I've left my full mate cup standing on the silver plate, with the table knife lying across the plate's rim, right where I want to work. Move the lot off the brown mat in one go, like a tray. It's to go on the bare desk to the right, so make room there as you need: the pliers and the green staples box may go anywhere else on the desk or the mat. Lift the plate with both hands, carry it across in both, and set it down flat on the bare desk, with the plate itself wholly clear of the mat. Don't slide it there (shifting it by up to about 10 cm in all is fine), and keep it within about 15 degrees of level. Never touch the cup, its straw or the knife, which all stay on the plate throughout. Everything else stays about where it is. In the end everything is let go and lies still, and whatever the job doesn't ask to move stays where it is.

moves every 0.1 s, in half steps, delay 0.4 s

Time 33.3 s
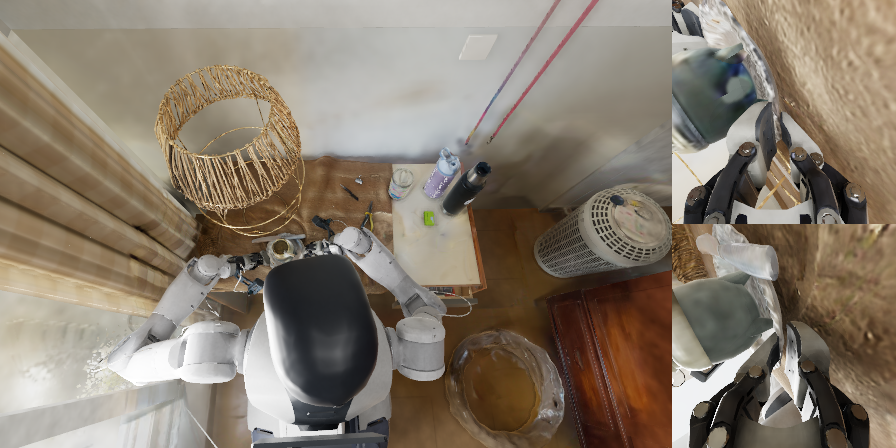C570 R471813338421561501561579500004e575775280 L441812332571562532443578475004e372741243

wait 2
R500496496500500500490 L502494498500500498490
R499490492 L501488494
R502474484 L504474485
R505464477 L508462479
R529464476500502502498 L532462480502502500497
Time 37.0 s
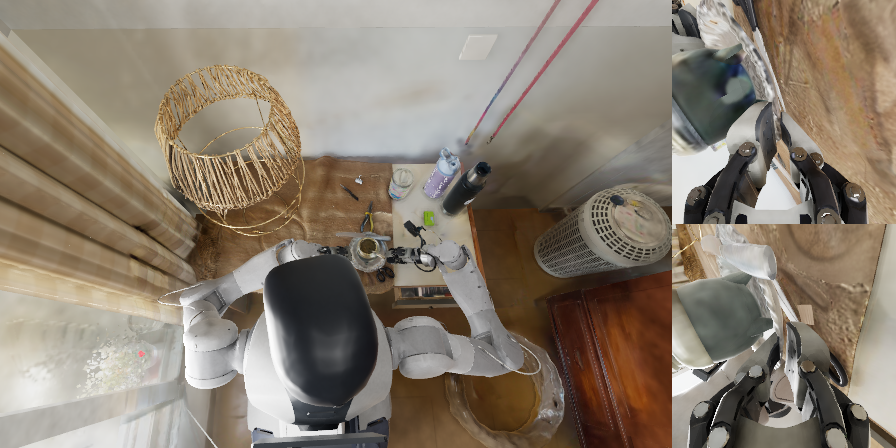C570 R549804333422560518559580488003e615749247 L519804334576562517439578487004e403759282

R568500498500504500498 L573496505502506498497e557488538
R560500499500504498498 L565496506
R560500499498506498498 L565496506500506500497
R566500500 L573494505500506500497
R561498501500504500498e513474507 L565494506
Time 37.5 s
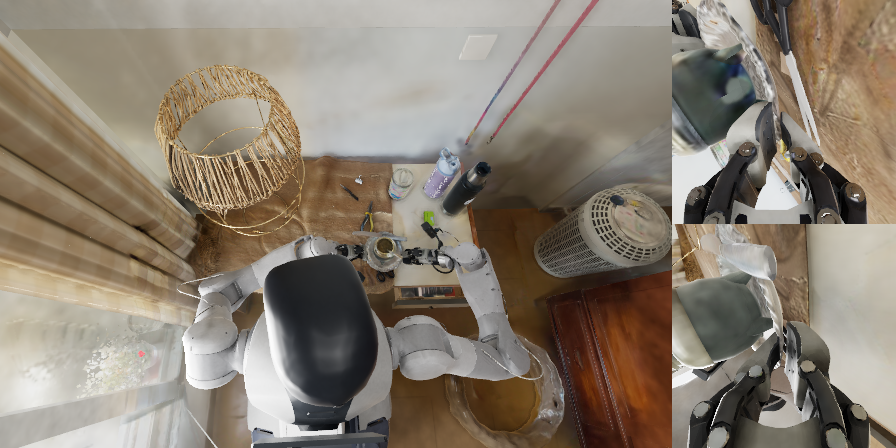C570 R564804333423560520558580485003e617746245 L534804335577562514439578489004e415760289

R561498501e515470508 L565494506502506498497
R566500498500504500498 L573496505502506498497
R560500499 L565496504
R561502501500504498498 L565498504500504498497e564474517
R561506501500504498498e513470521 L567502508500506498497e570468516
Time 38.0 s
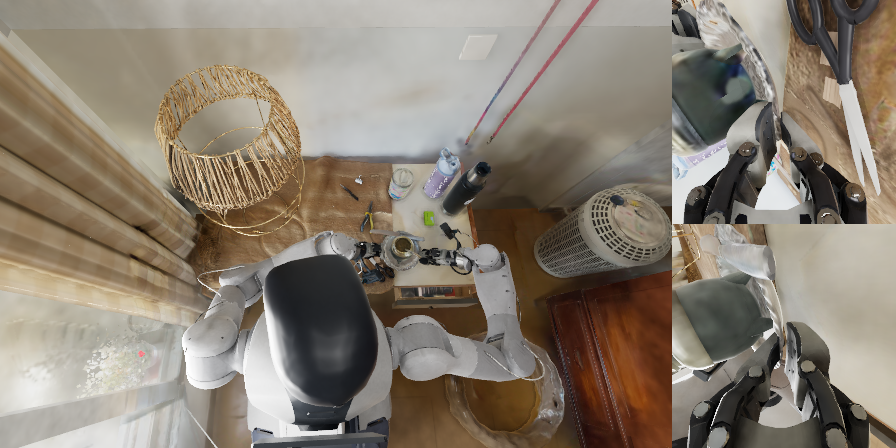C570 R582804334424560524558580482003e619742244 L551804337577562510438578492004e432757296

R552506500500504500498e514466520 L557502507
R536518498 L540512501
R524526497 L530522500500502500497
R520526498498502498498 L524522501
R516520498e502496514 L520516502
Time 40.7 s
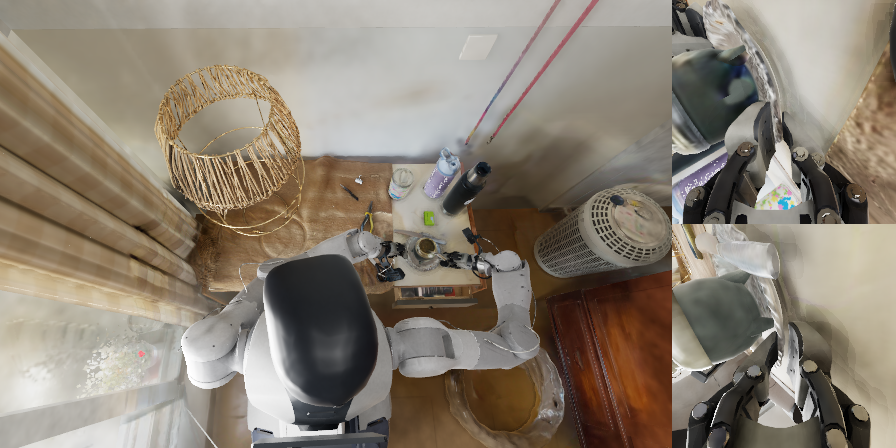C570 R603814334425560528557580479012e621738253 L574813339579561506439579497012e459748298

hold
R509496495 L488496501
R517490492 L480490500
R535476488 L464476498
R548464484 L455462495
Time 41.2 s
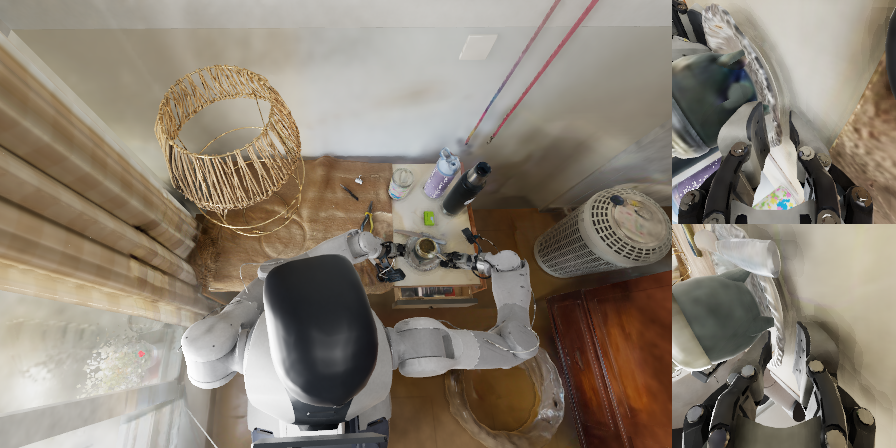C570 R603814334425560528557580479019e621738254 L574813339579562505438579496018e459749298

R556440481e521420510 L449436496
R556422481e523374538 L449414496
R548438478497498494500 L462418498
R543458473495500495500 L472436499
R522482479496498496500e497450529 L486468500
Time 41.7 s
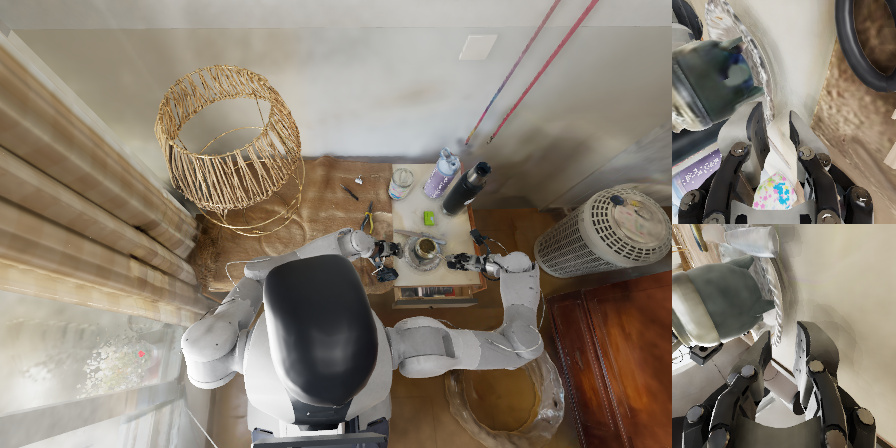C570 R609808331425559528555581479019e622732254 L565809339578563505437578496018e448750300

R507498489e498478518 L496486502
R501504494 L500496502
hold
hold
hold
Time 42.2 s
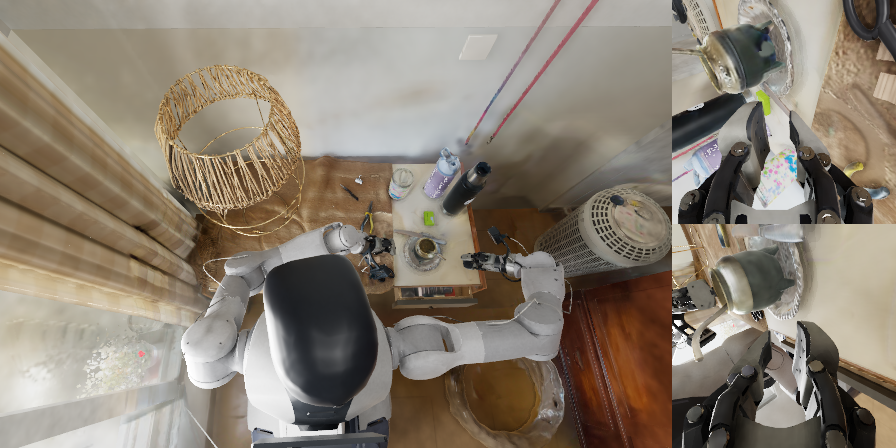C570 R618795328425560528556580480019e624711261 L557795338578562505438578496018e435750303

hold
hold
hold
hold
hold
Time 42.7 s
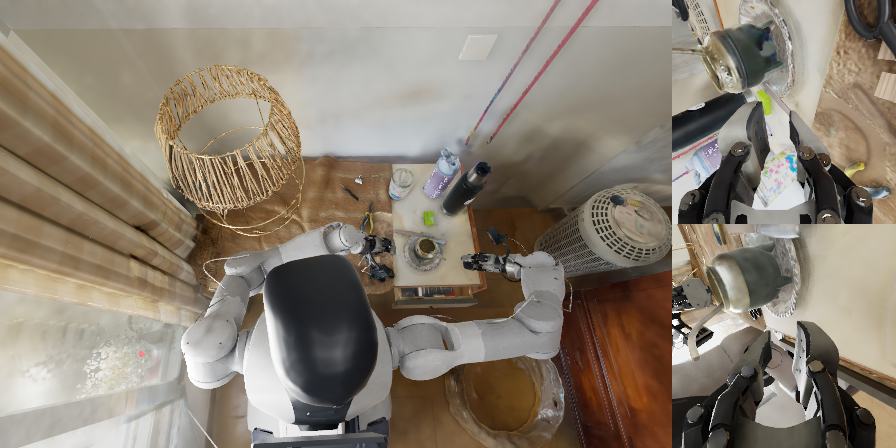C570 R618796328425560528557580479019e624710262 L557795338578562505438579496018e435750303

hold
hold
hold
hold
hold
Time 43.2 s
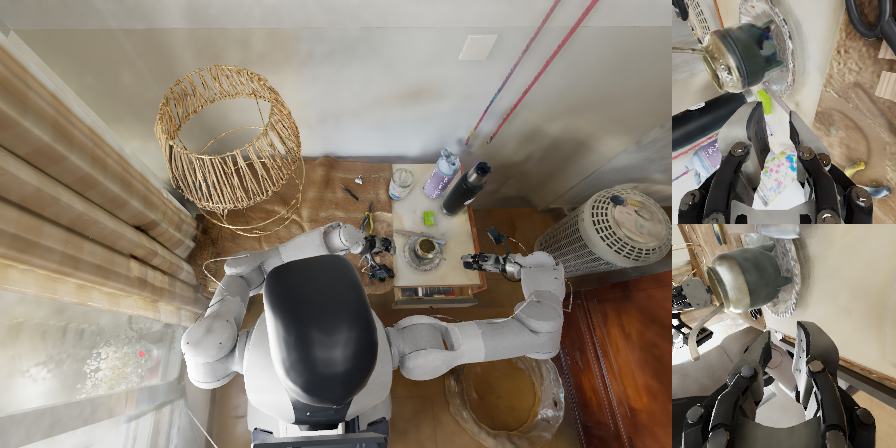C570 R618796328425560528557580479019e624710262 L557795338578562505438579496018e435750303

hold
hold
hold
hold
hold
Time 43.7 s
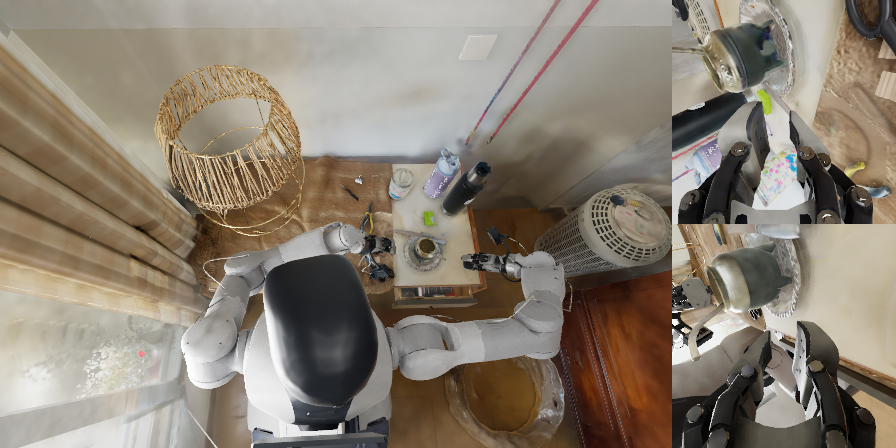C570 R618795328425560528557580479019e624710262 L557795338578562505438579496018e435750303

done
